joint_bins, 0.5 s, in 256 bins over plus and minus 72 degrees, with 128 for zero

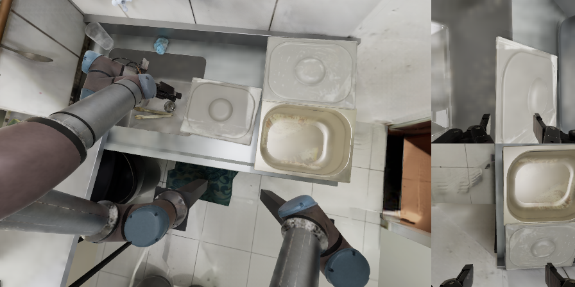R joints 45 -126 111 -94 -70 -40, 378 -346 418, 47 3 -88, 0 100 3, 88. L joints 103 -66 115 -123 -137 -157, 471 337 62, -4 -75 -66, -3 -66 75, 57. Camera 232 66 752, 10 10 -99, 16 -98 -9

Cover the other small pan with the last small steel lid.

128 128 128 128 128 128 255 120 135 136 104 126 116 168
